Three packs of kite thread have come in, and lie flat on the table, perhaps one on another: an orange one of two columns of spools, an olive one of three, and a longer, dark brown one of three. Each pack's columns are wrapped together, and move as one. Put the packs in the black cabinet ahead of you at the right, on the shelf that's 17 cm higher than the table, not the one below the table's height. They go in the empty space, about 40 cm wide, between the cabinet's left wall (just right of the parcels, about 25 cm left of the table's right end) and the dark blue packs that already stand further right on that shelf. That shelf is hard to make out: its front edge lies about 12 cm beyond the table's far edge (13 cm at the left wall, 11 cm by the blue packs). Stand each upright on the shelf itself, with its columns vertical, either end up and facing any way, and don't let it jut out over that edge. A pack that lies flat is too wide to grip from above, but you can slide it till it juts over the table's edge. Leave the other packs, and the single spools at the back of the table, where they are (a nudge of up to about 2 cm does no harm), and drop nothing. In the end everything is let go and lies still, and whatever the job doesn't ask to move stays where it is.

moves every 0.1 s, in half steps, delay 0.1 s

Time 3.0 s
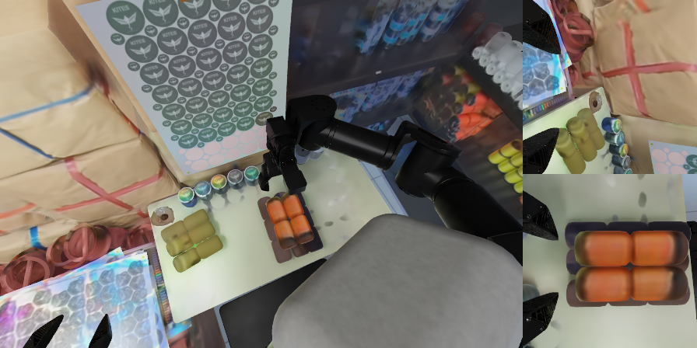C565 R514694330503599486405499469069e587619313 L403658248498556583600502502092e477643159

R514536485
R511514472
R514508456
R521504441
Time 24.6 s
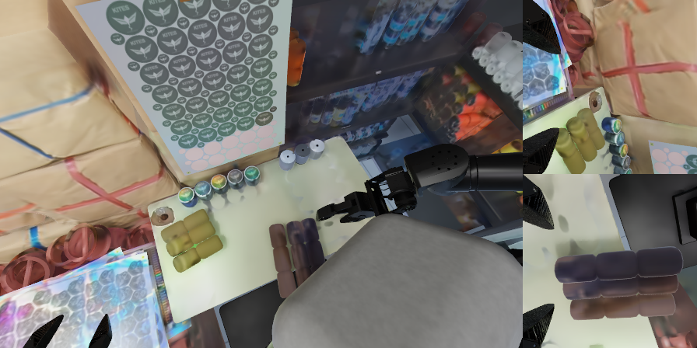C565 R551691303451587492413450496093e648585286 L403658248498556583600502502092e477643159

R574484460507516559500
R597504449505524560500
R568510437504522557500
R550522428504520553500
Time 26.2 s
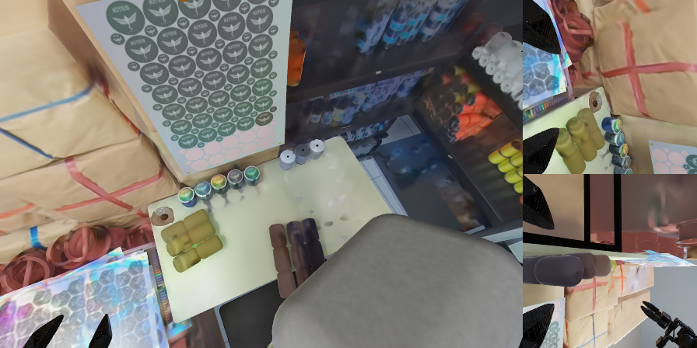C565 R555707258402500520500400500093e638627222 L403658248498556583600502502092e477643159

hold
R481502502
R462502506
R428496517
R407496522
R407492524501498503500
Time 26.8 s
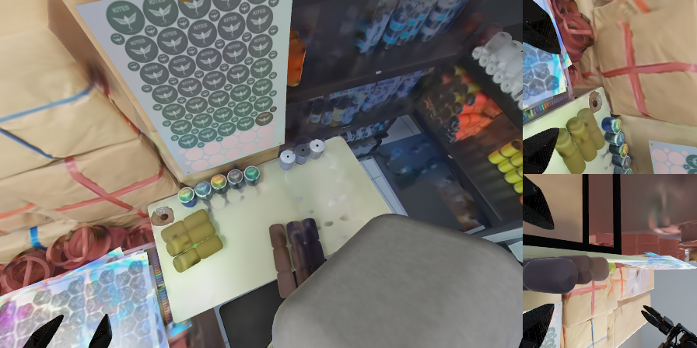C565 R543708260402501520499400501093e635630222 L403658248498556583600502502092e477643159

R415492519
R439494517
R454494509
R478498505500500500460
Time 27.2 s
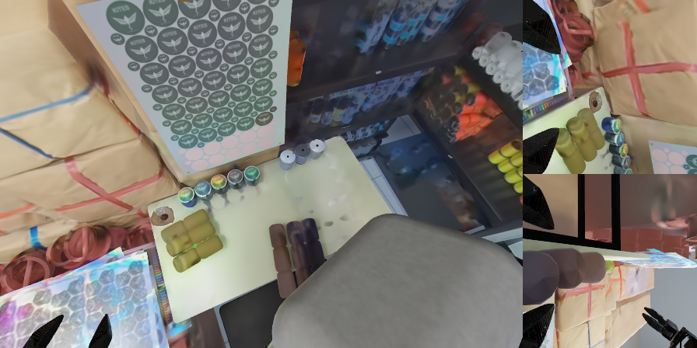C565 R531708263402501519499400500093e630635222 L403658248498556583600502502092e477643159

R491496500501500503460
R500498500499500502460
R500500500500500500460
R500502500501500498460
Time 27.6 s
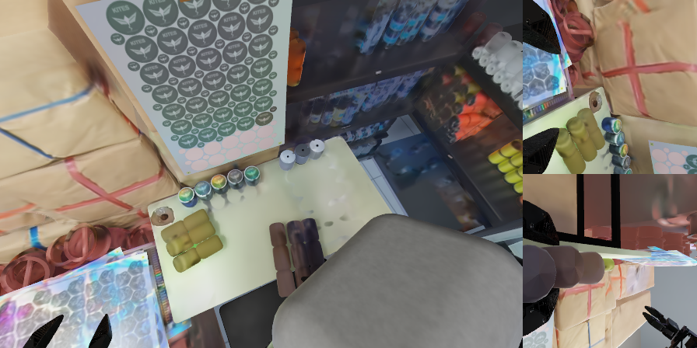C565 R529707264402499519501400500053e629636222 L403658248498556583600502502092e477643159

R500502500501500498460
R500502500500500500460
R500502500500500500460
hold
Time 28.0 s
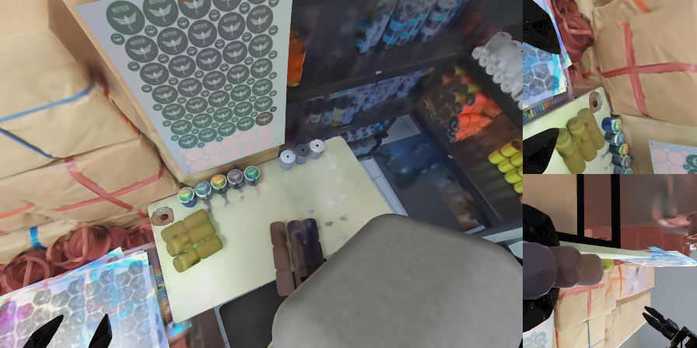C565 R529707264402500519501400500050e630635222 L403658248498556583600502502092e477643159

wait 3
R498486504
R497470505
R498456508
R495444511
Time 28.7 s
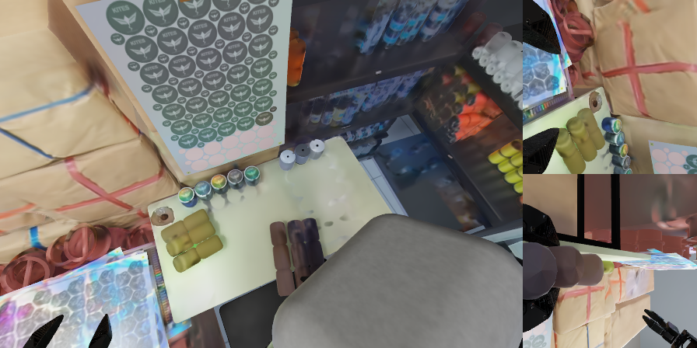C565 R529705264402502519498400501050e631634222 L403658248498556583600502502092e477643159

R495458511
R495476506
R496486503
R496486503
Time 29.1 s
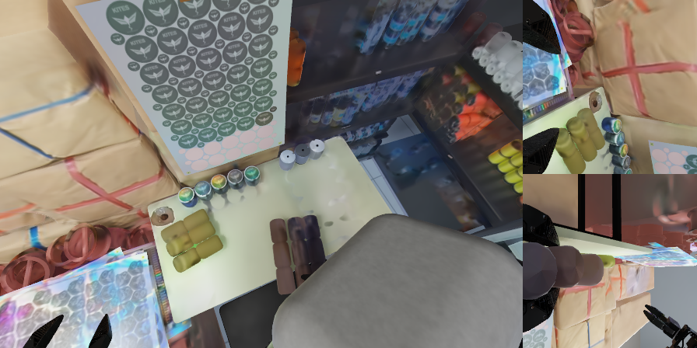C565 R528701265402502519498400500050e633632221 L403658248498556583600502502092e477643159

R496486503
R496486503
R496488503
R499492502
R499496502
hold
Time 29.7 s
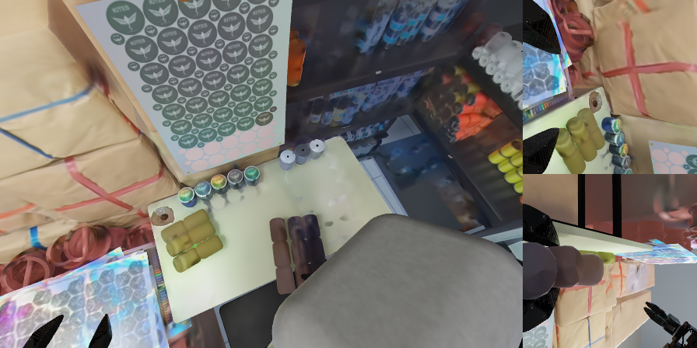C565 R528700265402500519500400500050e634631221 L403658248498556583600502502092e477643159

hold
hold
R498480504
R497460507
R503434526496504503490
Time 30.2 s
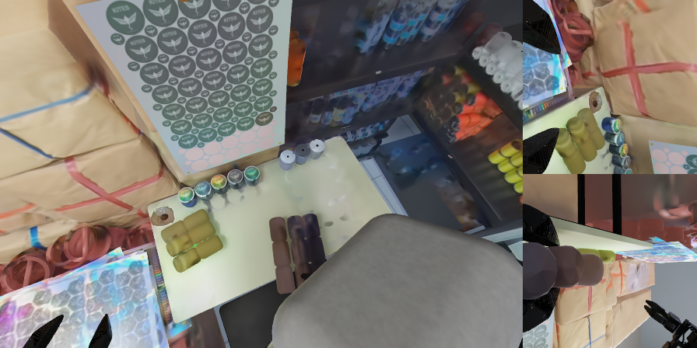C565 R528696266402500519500400500050e635630221 L403658248498556583600502502092e477642159

R511420541490508506490 Le494484480
R532424573481516513490 Le494482475
R547438591472522518490 L500502496
R559450608468526520490
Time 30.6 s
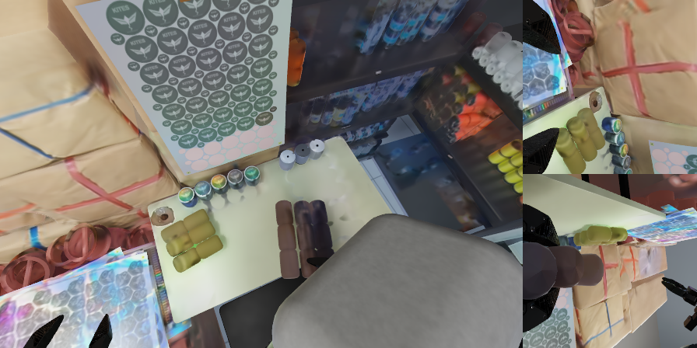C565 R531682277404495528509401512050e640625222 L403658248498556583600502502092e477641157

R559452608465526523490
R561456609466528521490 Le493480477
R561454609466528521490 Le493478472
R559454608465526523490 L502504496
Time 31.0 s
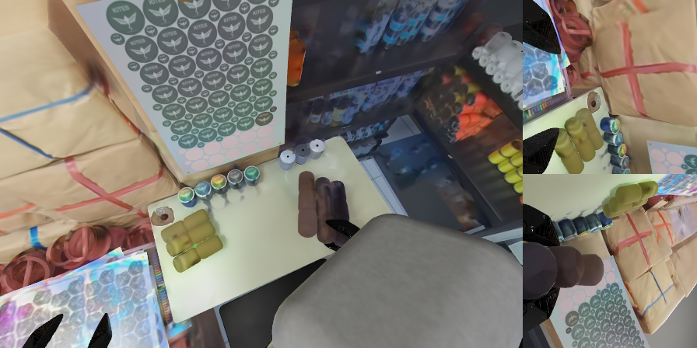C565 R545671302416489552533412535050e644622226 L402658247497556583600502502092e476639155

R556450606465524523490
R548446607467524522490
R542444607467524522490e505492498 Le494480480
R535440608470524521490e502496496 Le492478476
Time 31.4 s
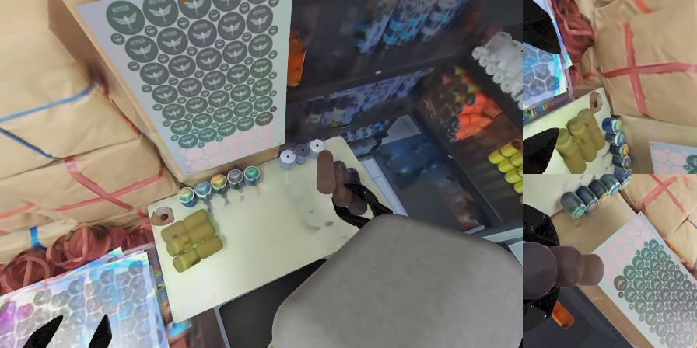C565 R555662323427491568552428546050e646620228 L403658248497556583600502502092e475638154

R531436608470524521490 L499502497
R522430608472522522490 L506512512496512500500
R514426606474520523490 L513524524491524500500
R507420612474520521490 L530552548481546502500
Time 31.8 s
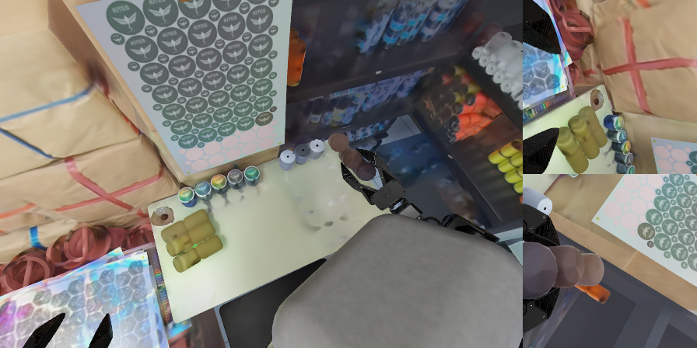C565 R562652346443501582571450549050e646620229 L403659249502558582600502496092e470635152

R501414614477520520490e483542545 L541572564474562503500
R496406615479520521490e473556567 L549584574467570509500
R497400618481520522490 L548588576462570515500
R496396620482520520490 L552588578458566524500
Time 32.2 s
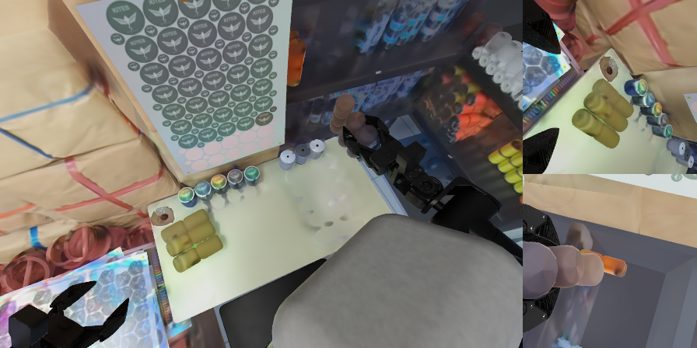C565 R564641371459516590587476544050e642628244 L412675263531576557586502450092e442626158

R499394623482520520490 L550588577457562530500
R500394622483520521490e430536657 L551578569463552531500
R502420579497512512490e447522597 L529554536475532524500
R499424577493512514490 L529550527476526522500
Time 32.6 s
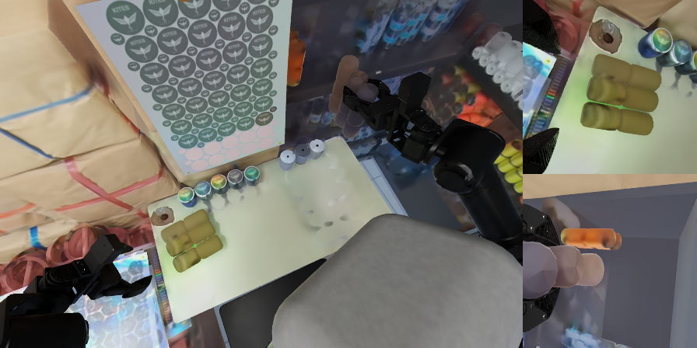C565 R565628390468525591593490535050e634634266 L419688276529592528565503424092e419617176

R501462549491508509490 L521544526479522521500
R502448547500506509490 L526538528482522518500
R504462542496508509490 L523538526485518517500
R503476530495506506490 L520526514492510507500
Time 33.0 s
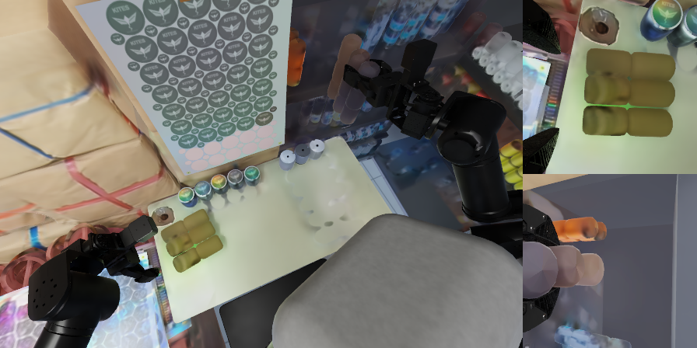C565 R565622399473530591596498529050e627635279 L421695281516598511553501415092e415617190

R499474515 L516514503
R500488504 L505510494
R500492504 L505510494
R500492504 L505510494
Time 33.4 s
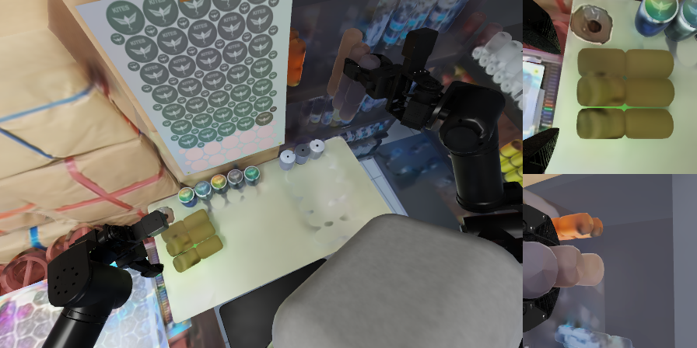C565 R565620401474531591596500528050e624634283 L422696283514599509550501413092e415619195

R502492505 L505508494
R503492504 L503506493
R504494502 L500504496
R502494501
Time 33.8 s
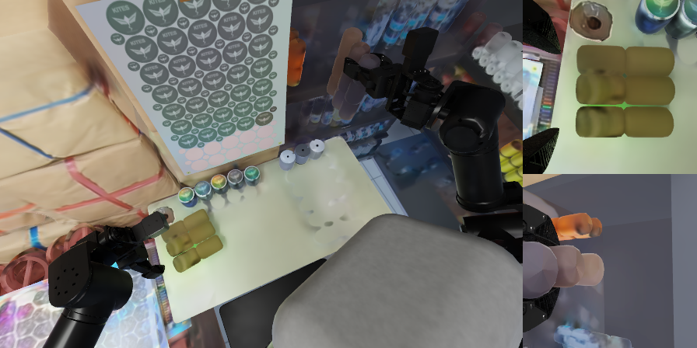C565 R565620402473530591596500528050e624634283 L423697282515598509550500414092e415619194

hold
hold
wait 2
R494500522 L500520500
R486502542 L502540501
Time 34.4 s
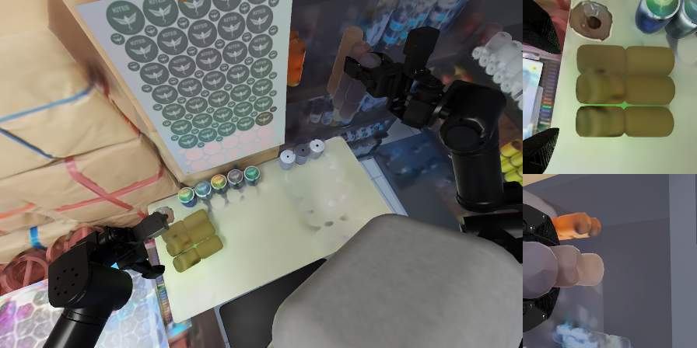C565 R565619402473530592596500528050e623634285 L423698282515598509550500414092e415620194

R475504581 L506566496
R464508609 L506582496
R461504623 L513564500
R460504625 L520536505
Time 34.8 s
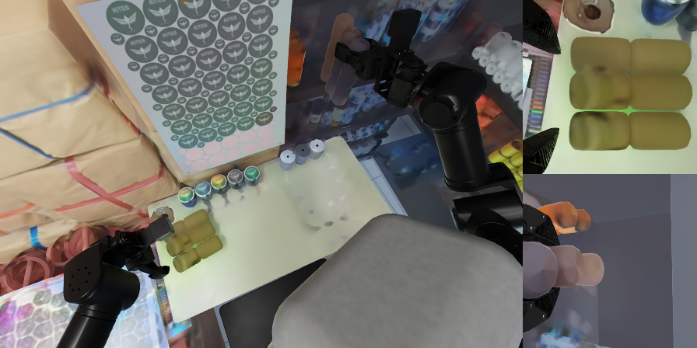C565 R560620420474530592596500528050e617629295 L423710282515598509550500414092e418624195

R458504626e417458576 L526512524500512500500
R458504624e407452573 L526504534500522500500
R462508599 L539500554500542500500
R470510577 L547500564500558500500
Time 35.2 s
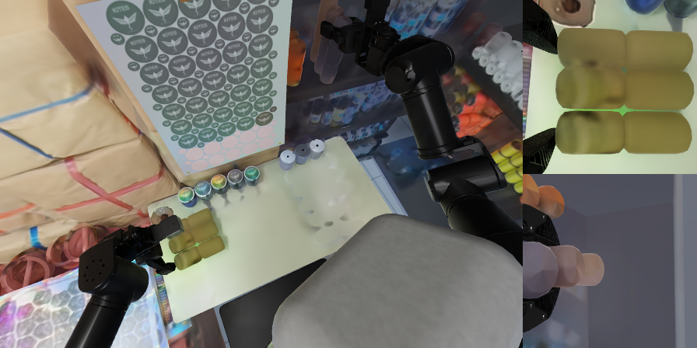C565 R553622444473530592596500528050e603621309 L428713287516599507540500408092e420627201

R483522545 L557498567501564498500
R489526523 L559500562500562500500
R494526508 L565500553500562500500
R495524502 L572500548500564500500
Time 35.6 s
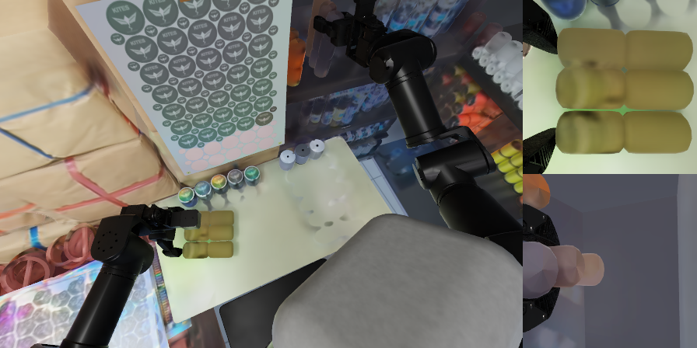C565 R551625453474530592596500528050e596616314 L439713299517598499496500400092e423629215

R496514500 L575500538500564500500
R495512497 L581500530500564500500
R495512497 L583500517500564500500
R495512497 L583500511500564500500
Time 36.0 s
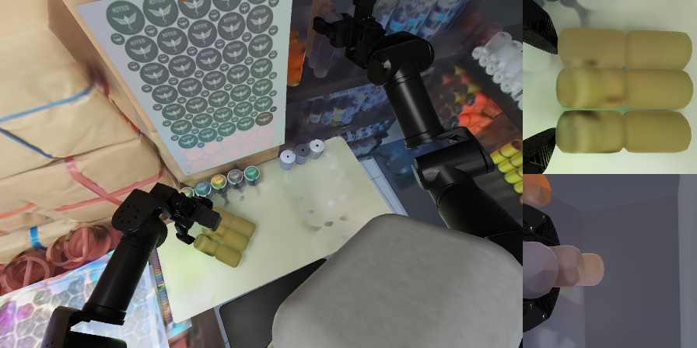C565 R551626454474529592596500527050e595616314 L454713305516598492452500412092e428629229

R495512497 L582500499499562502500
R495512497 L583500493499564502500
R495510496 L582502482500564500500
R497510496 L579502474500564500500
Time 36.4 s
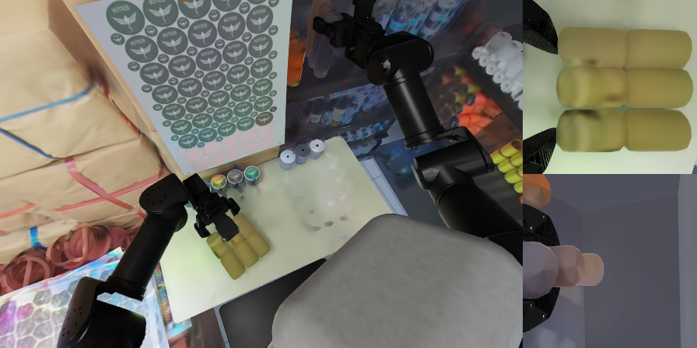C565 R550626454474529592596500527050e595616314 L470713305511598486419500442092e434629240

R497510496 L559502473500550500500
R496510498 L546500478499538502500e511490523
R496508498 L520500490501520503500e502488514
R497508496 L510498498502508501500
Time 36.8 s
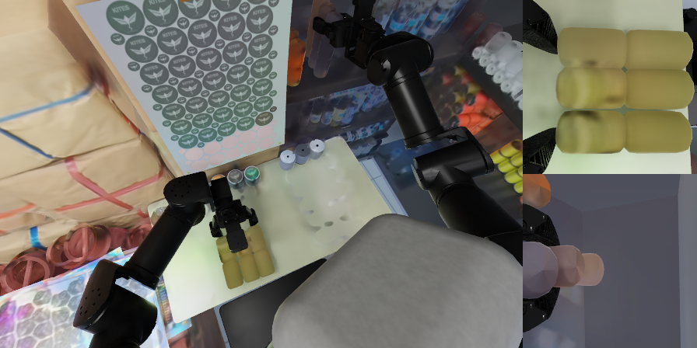C565 R550626454474529592596500527050e595616314 L481713300506598483405500470092e438628245

R499508497
R499508497
R498506499
R498506499
R500506500
R501506498
R499504497500500500523 L504500482
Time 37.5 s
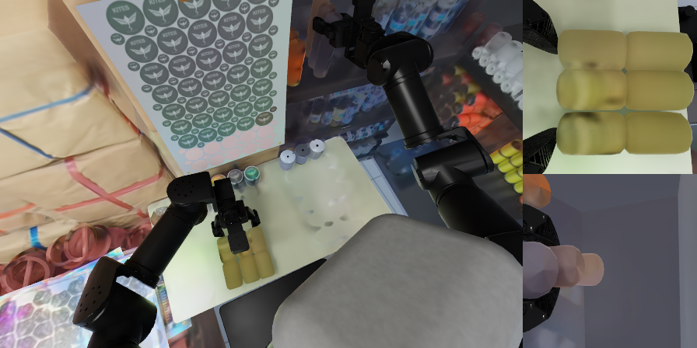C565 R550626454474529592596500528050e595616314 L481713300505598483404500472092e438628245

R499500497500500500523 L509500467
R500500500500500500521 L516502448
R506488505503500499509 L519502438
R513480486 L519502438
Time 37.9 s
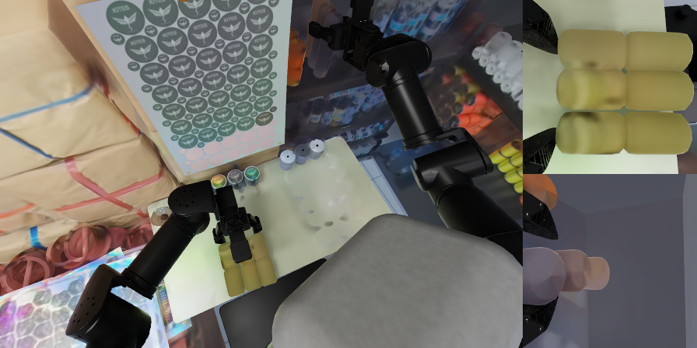C565 R549628453472530591596501529072e596617312 L484713291505599484404500471092e435630239

R520474467 L519500442
R533462431 L514500456e481496475
R539456404 L512500466e483492485
R547454387 L500488491
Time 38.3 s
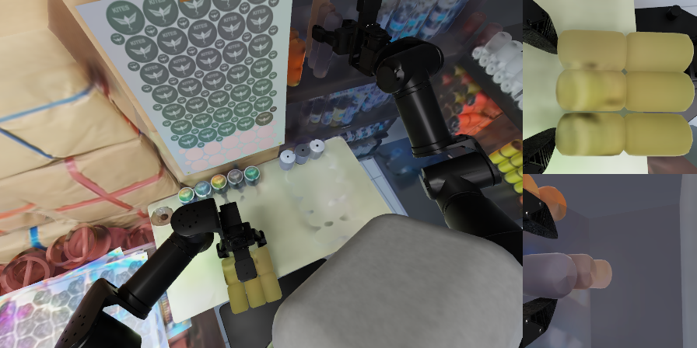C565 R552624439472531591596501529072e604623306 L487713282505599484404500471092e431630233

R547460383503500499500e548552436 L496478513
R546482380499494497504e543548432 L491436523
R543498383498492499500 L491400518500496500500
R544524384494490495509 L458402513497474492500e446446483
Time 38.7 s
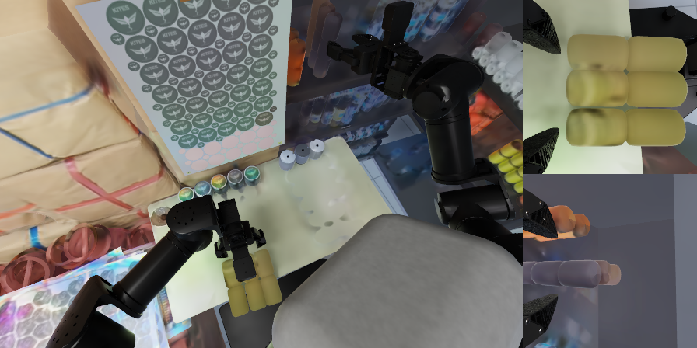C565 R559622414468533589594501534075e615632293 L486702284505598482404500471092e427626232

R544538384492486494507 L421424507493456486500e430438456
R544544384494484495510 L377446501489438486500
R544548384496484494507 L374456500488430483500
R542552385503484490510 L366462498486426482500
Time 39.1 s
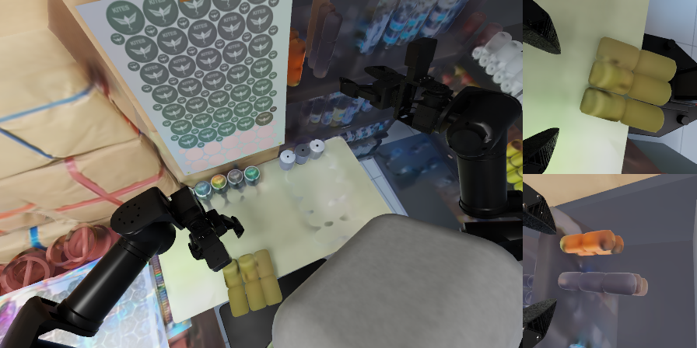C565 R564630393459539582590500545083e626636276 L471690284522596480419507441092e417617224

R542552385508482488507e557498348 L367462496484426481500
R539562381511480485505e547484323 L364462497484426481500
R539562381517480488500 L366462498484426481500
R536570378522478486500 L371464496486428482500
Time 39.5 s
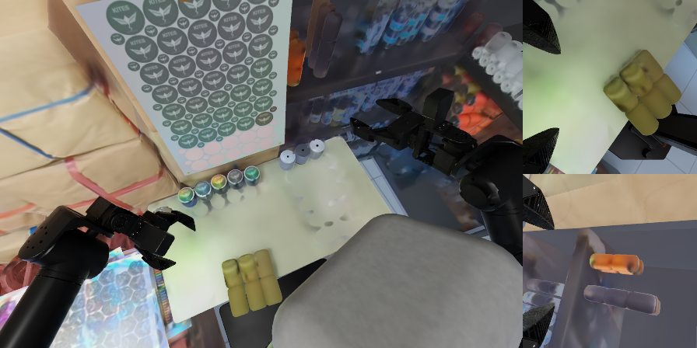C565 R570640367447534578580489559092e636633242 L443681283547587489466506406092e409607208

R536578378527478484500 L376464496486432482500
R533582376530476483500 L405474495490450489500
R533584376532476484500 L433484497493466492500
R534582379536476486500e468480432 L471492500497484496500
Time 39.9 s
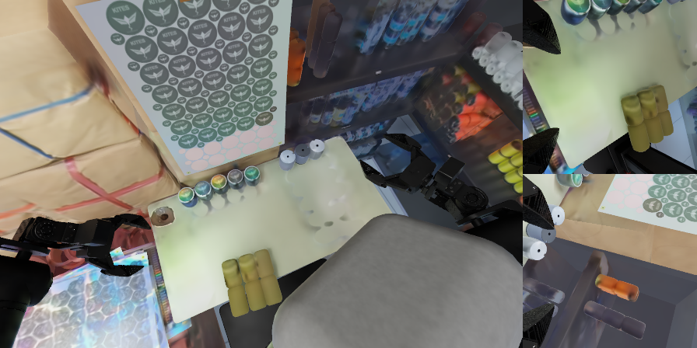C565 R575651346438522575568469566092e635625215 L425676282557582501500501400092e407602201

R533582380536476486500 L487498500498494499500
R533582380536474484500
R534580383536474484500
R527572393537474487500e491544542
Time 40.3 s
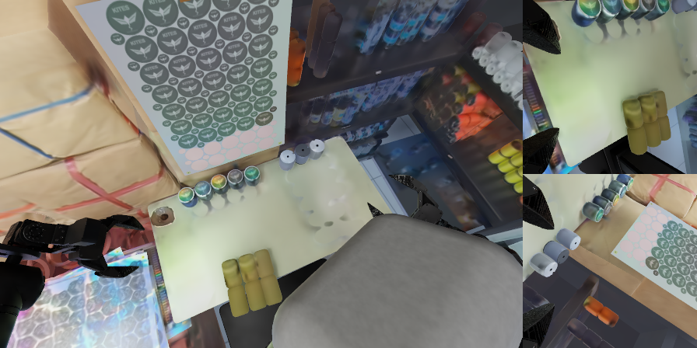C565 R580665320425509566551444566092e630626208 L422675282557582503505500400092e407601200

R520568399539474488500e482560560
R504566402542472487500
R494562411546474487500
R473560390554464484500e538486532
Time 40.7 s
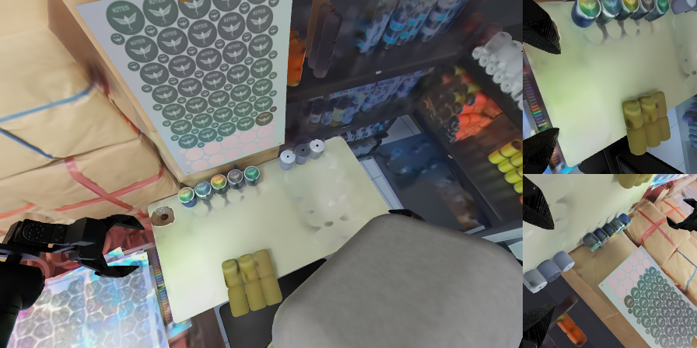C565 R581678301416501554535425556092e628633216 L422675282557582503505500400092e407601201

R458570360565454480500e540472514
R441580336577444477500e537470506
R421578314590432474500e531470499
R395564302593426478500e519476489
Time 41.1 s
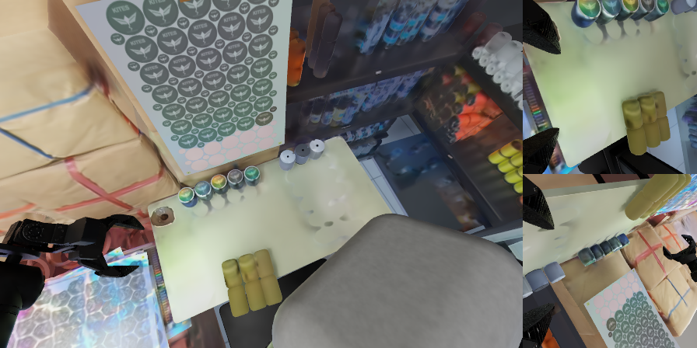C565 R575690291411502545521413544092e632631218 L422675282557582503505500400092e407601201

R374548300590422483500e504484482
R355530320568436492500
R359520364538460500500
R372516415513486502500
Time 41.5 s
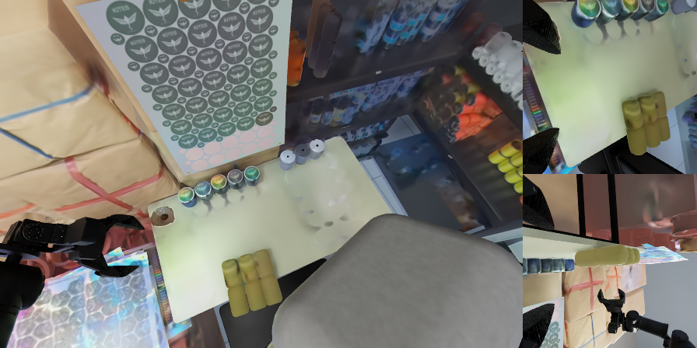C565 R554701261401501511500400504092e631630215 L422675282557582503505500400092e407601201

R381518443e467516482
R379516460e467524500
R382520468
R410518488
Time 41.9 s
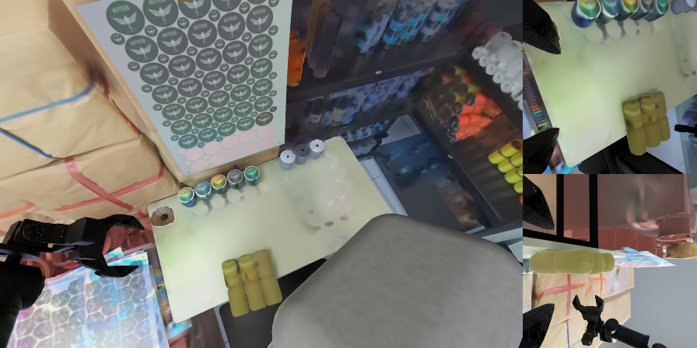C565 R529705250400501508499400501092e624633211 L422675282557582503505500400092e407601201

R437512501e483526523
R474508508e502514523
R492502498
hold
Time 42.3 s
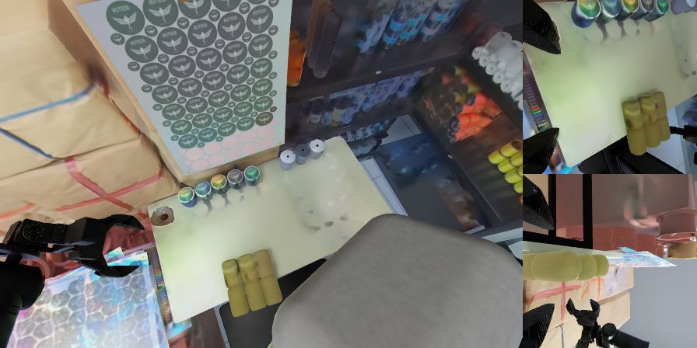C565 R518707249400500508500400501092e619637212 L422675282557582503505500400092e407601201

hold
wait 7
R479500501
R459500503
R424496506e477524520
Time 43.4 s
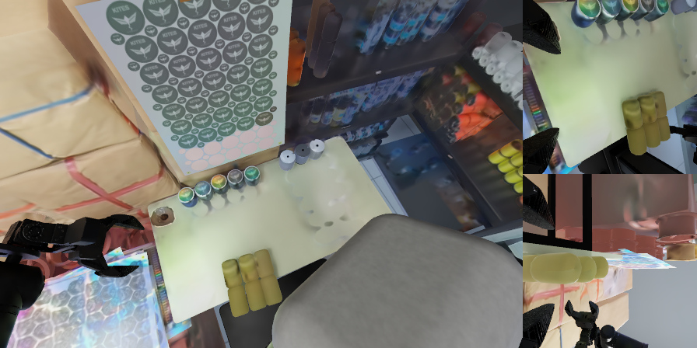C565 R515708250400501507499400500092e617639214 L422675282557582503505500400092e407601201

R402498506e471530528
R401494504
R408494503
R432496503
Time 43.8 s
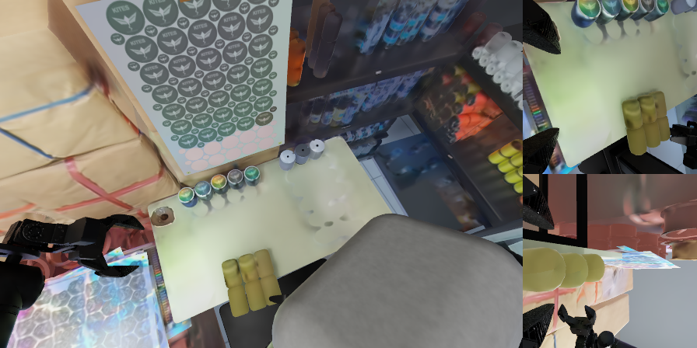C565 R499708251400501507499400500092e612643217 L422675282557582503505500400092e407601201

R452498504e490518531
R478500500500498500460e506510529
R492500494500496500460
R497500496500498500460
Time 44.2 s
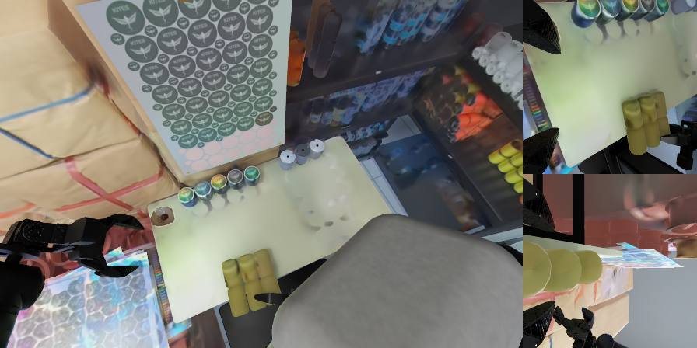C565 R491707252400500507500400500079e609646220 L422675282557582503505500400092e407601201

R499500497500500500460
R499504497500500500460
R501508498499500497460
R502508496499500497460
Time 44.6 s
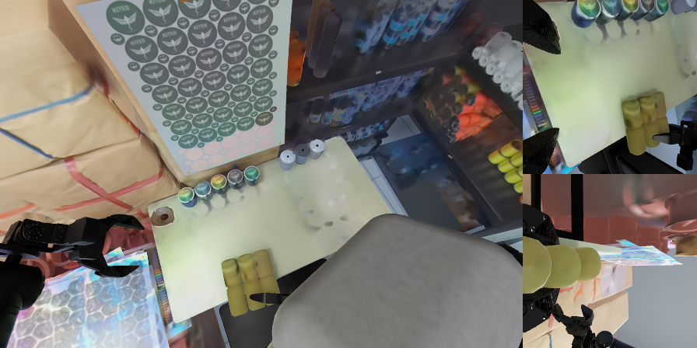C565 R491706251400499506501400500051e609646220 L422675282557582503505500400092e407601201

R502508496499500497460
R502508496
R502508496
R501508498
R502508496
R502508496
R502508496
R502508496
R502508496
R499488502
R499466506
R500428518
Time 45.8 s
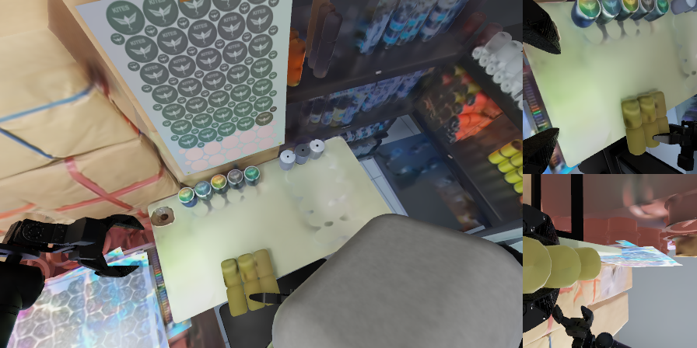C565 R491706252400501506499400501051e611645220 L422675282557582503505500400092e407601201

R498392528e556476507
R520390547497506510490e566474516
R544406552493506510490
R575432567489510508490
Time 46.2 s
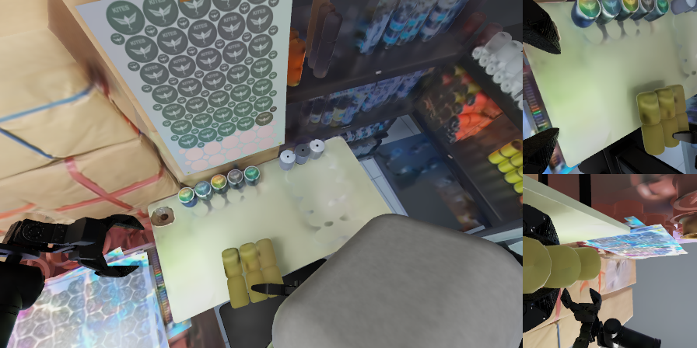C565 R494690258400500508500400503051e620641221 L422675282557582503505500400092e407601201

R594438582488514512490
R602448588485516513490
R599450589482516514490
R595450594480520515490e551464527
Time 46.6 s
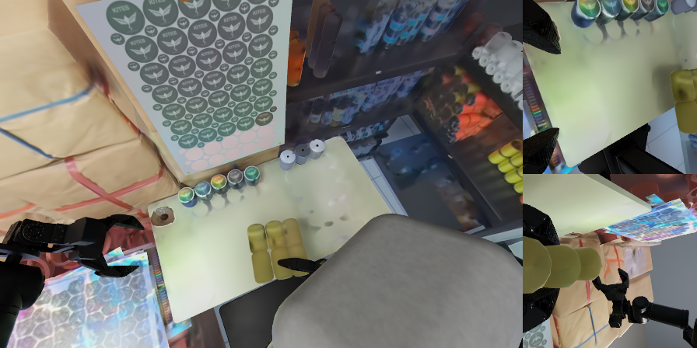C565 R512679274402495518508401514051e632634224 L422675282557582503505500400092e407601201

R594452596476522517490e547464527
R590456599471524519490
R589456602468528520490
R587456606466530521490
